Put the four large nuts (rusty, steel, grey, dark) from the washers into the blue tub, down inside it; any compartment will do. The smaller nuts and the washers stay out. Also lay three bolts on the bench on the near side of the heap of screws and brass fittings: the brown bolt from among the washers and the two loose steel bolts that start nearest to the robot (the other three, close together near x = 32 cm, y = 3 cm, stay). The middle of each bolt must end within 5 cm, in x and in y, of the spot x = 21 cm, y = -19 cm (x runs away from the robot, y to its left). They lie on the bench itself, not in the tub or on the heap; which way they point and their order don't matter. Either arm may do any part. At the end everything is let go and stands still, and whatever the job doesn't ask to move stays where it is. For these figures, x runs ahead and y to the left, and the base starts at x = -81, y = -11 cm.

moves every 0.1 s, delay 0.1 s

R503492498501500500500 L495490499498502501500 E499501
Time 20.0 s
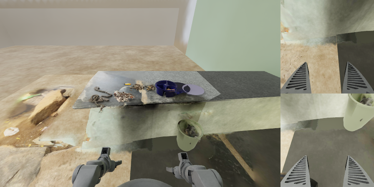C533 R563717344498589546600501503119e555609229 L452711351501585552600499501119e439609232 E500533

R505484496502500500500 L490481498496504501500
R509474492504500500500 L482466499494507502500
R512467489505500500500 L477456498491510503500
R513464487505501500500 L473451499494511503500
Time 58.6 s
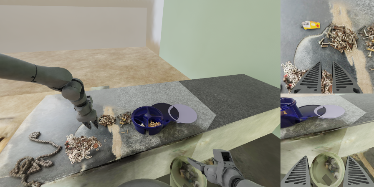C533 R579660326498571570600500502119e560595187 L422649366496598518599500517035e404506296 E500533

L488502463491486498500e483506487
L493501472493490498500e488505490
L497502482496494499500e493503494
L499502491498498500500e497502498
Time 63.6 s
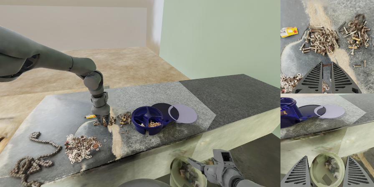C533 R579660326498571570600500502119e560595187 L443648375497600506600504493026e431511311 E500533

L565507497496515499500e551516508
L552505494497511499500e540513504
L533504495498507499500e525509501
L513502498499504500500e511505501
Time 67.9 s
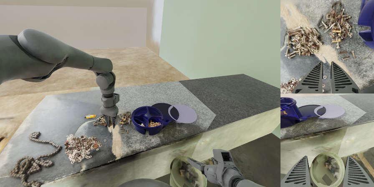C533 R579660326498571570600500502119e560595187 L447649369493600498596507471026e441513313 E500533

L420495458497500503500e436480479
L431497453497502501500e434483472
L445499450498503499500e435487465
L462501448499504497500e437492459
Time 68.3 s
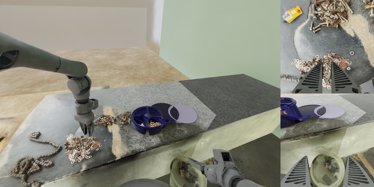C533 R579660326498571570600500502119e560595187 L419648354487599494594510469026e420506307 E500533

L480503453501505495500e443497456
L494504461503506493500e451501456
L505503471504506493500e460505458
L513500481504505493500e469507465
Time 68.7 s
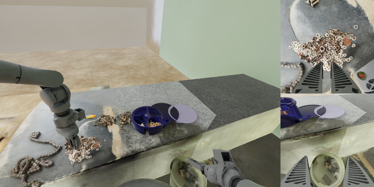C533 R579660326498571570600500502119e560595187 L408650334492600495592505461026e398505290 E500533

L512500487504504495500e478507473
L509499493503503497500e487505483
L503499499e495502493
L500499502
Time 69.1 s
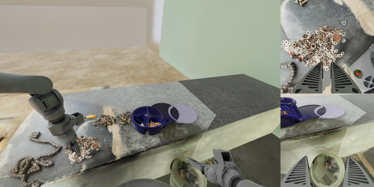C533 R579660326498571570600500502119e560595187 L413650328500600500590501456026e389507279 E500533

hold
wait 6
L499506501
L500512502
L500516500
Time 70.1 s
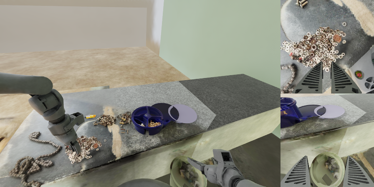C533 R579660326498571570600500502119e560595187 L413651329499600501589501455026e389508279 E500533

L500515499
L501512499
L501509500e505500508
L500508500e505499507
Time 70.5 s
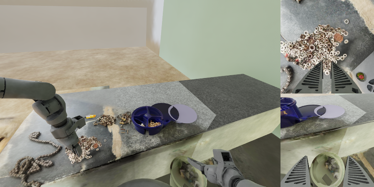C533 R579660326498571570600500502119e560595187 L413657328499600501589501455026e390509281 E500533

L501504501
L501501501
L501501499499499499495
L501501499499499499495
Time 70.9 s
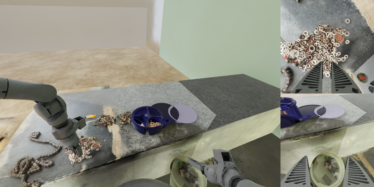C533 R579660326498571570600500502119e560595187 L413658329499600501589501455025e391509283 E500533

L501501499500499500495
L501501499500500500495
L502500499500500499495
L500500499500500500495
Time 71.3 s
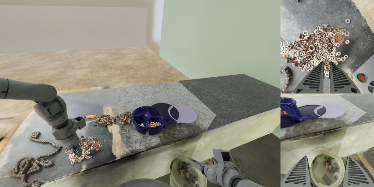C533 R579660326498571570600500502119e560595187 L413658329500600501590501456017e391509283 E500533

L499500500500500500495
L500500500500500500495
L500500500500500500508
L499493500
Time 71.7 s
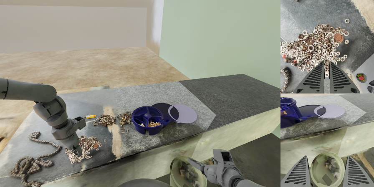C533 R579660326498571570600500502119e560595187 L413658329500600501590501456016e390509282 E500533

L499486500
L500478499
L501473500
L500482500
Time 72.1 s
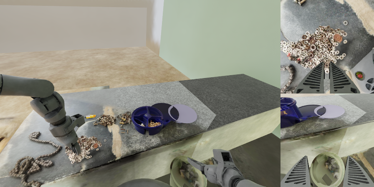C533 R579660326498571570600500502119e560595187 L413652329500600501590501456016e390507280 E500533

L500494500
Le503497502
Le503497503
L502498502
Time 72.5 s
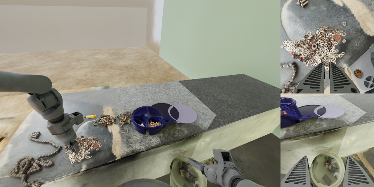C533 R579660326498571570600500502119e560595187 L412649328499600501590501456016e389505279 E500533

L502499501
hold
hold
hold
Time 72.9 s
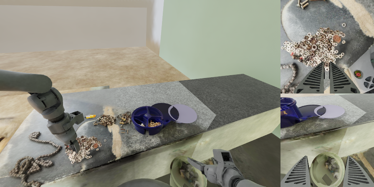C533 R579660326498571570600500502119e560595187 L413649329500600501590501456016e390504280 E500533

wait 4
L500498505e503498504
L500493520501501502500e510494512
L504485539503504505500e520491523
L515481553504506506500e531489532
L532479561505508504500e541490538
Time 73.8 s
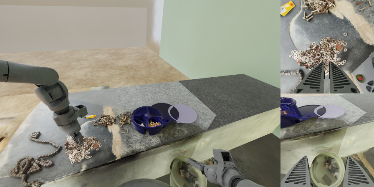C533 R579660326498571570600500502119e560595187 L415644341497600505588505453016e396502286 E500533

L556479564505511502500e549493541
L583482560505512499500e556498541
L604488545503513497500e560504538
L617493530501513494500e560509533
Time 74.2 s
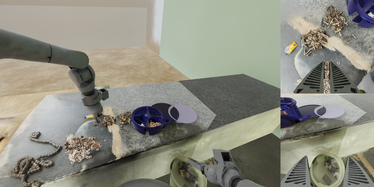C533 R579660326498571570600500502119e560595187 L442634367498599514581510442016e415499300 E500533

L619497511499512492500e557513526
L608500497498511492500e548513518
L587501490498509493500e538512512
L553502489498505496500e523508507
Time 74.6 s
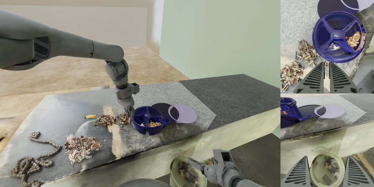C533 R579660326498571570600500502119e560595187 L487630374512598514572501430016e434502310 E500533

L521502494498502498500e510505503
L503502498
L499502499
hold
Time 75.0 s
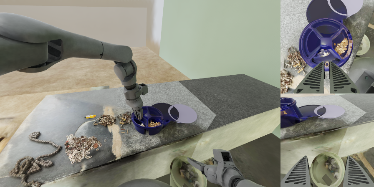C533 R579660326498571570600500502119e560595187 L497631372516598512570497428016e440504311 E500533

hold
L500506502501501501500
L502511505
L504514507500502500500
L504513506
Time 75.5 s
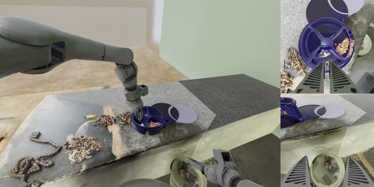C533 R579660326498571570600500502119e560595187 L497633373515598512569498427016e441505312 E500533

L503514503
L503516502
L502517502e509506502
L502517502e510506502
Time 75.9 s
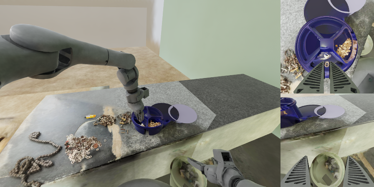C533 R579660326498571570600500502119e560595187 L498639374515598512568498427016e444509313 E500533

L505513502
L504511501
L502513501
L502514502
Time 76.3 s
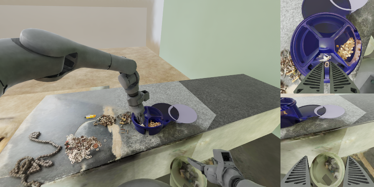C533 R579660326498571570600500502119e560595187 L499644375516598512568498427016e447512314 E500533

L502516502
L502516502
L502517501
L502513501
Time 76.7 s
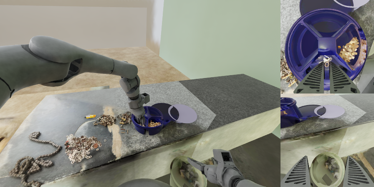C533 R579660326498571570600500502119e560595187 L500649376515598512568498427016e449515315 E500533

L501510501
L501509501
L500506501501501500514
L500503501500501500508
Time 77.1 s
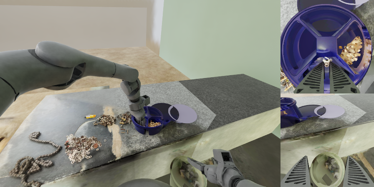C533 R579660326498571570600500502119e560595187 L501653376516598512568498427018e450517315 E500533

L497491499
L495481498
L494465497
L493455497
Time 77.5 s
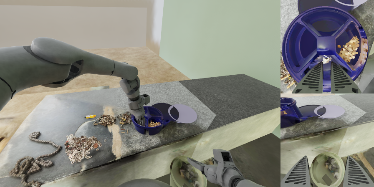C533 R579660326498571570600500502119e560595187 L500648375516598511567498426024e448514315 E500533

L491449497
L491449497
L494468500
L497488502
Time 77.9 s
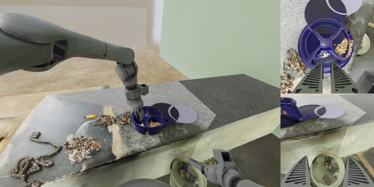C533 R579660326498571570600500502119e560595187 L497632373516598511567498426024e443504312 E500533

hold
hold
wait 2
L489502503501499501500e496499500
L459508513502497503500e485500498
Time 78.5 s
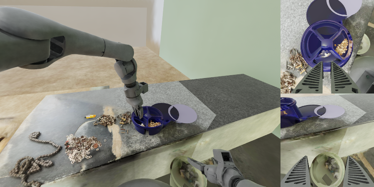C533 R579660326498571570600500502119e560595187 L496629373515598512568498426024e441502311 E500533

L419516522502495505500e472501496
L387521521501494506500e460502493
L370524507500494506500e452502489
L365526487497494505500e448503484
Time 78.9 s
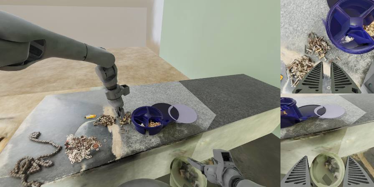C533 R579660326498571570600500502119e560595187 L459637378506599513572505430024e430503309 E500533

L375526467494496504500e450505481
L396525454493497502500e455507480
L425521454493498501500e465507482
L458512469495499500500e479505488
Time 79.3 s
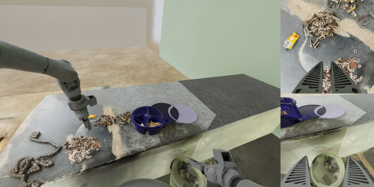C533 R579660326498571570600500502119e560595187 L412648363499600504575503434024e413505302 E500533

L485505488e491502495
L497501499
hold
hold
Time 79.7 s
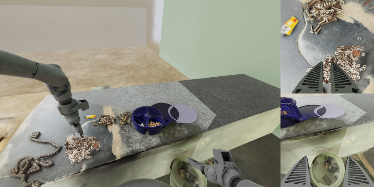C533 R579660326498571570600500502119e560595187 L405650357500600500575501434024e408506300 E500533

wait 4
L500506501
L500511501
L500515500
L500515500
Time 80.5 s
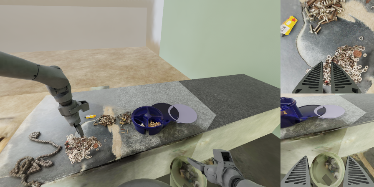C533 R579660326498571570600500502119e560595187 L405653357500600501575501434024e408508300 E500533

L500513500
L501509500
L501507500
L501505501
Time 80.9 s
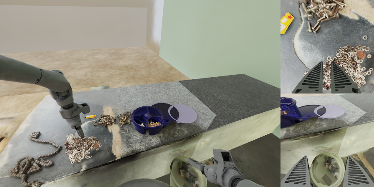C533 R579660326498571570600500502119e560595187 L405657357499600500575501434024e409511302 E500533

L501503501
L501501501500500500495
L501500501501500500495
L501500501501499500495
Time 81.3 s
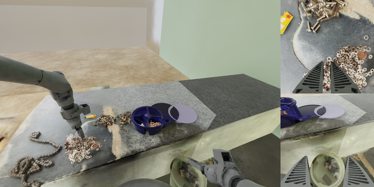C533 R579660326498571570600500502119e560595187 L405658357499600501575501434021e409511302 E500533

L501500500500499499495
L500499500500500500495
L499500500500500500495
L499500500500500500495
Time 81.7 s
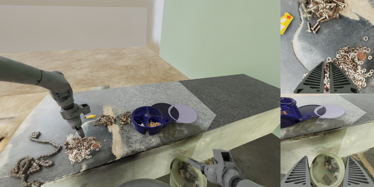C533 R579660326498571570600500502119e560595187 L405658358500600501575501434015e409511302 E500533

L499500500500500500495
L499493500500500500508
L499486500
L499478499
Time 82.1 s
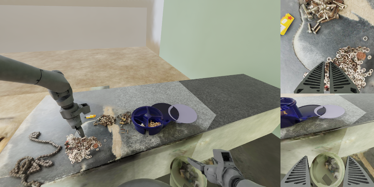C533 R579660326498571570600500502119e560595187 L405657358500600501575501434014e408510301 E500533

L499473499
L500482500
L500493501
hold
